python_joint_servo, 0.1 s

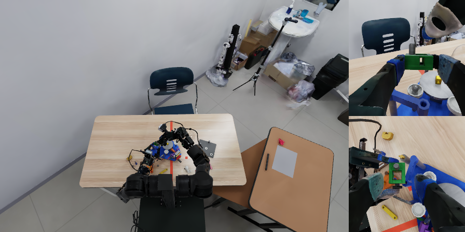R joints 48 9 -45 59 64 29 -62, 351 83 197, 4 75 -66, 83 -39 -40, 37. L joints -1 -28 37 72 -27 1 -41, 334 100 168, 91 -40 12, -41 -91 1, 38. Camera -172 -30 1359, 53 0 -85, -1 -100 -1
right.servo_j([0.846, 0.148, -0.786, 1.035, 1.113, 0.499, -1.081])
right.gripper.move(0.037)
left.servo_j([-0.018, -0.484, 0.654, 1.249, -0.468, 0.015, -0.719])
left.gripper.move(0.038)

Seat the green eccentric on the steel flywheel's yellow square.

right.servo_j([0.851, 0.123, -0.795, 1.004, 1.100, 0.508, -1.065])
right.gripper.move(0.036)
left.gripper.move(0.000)
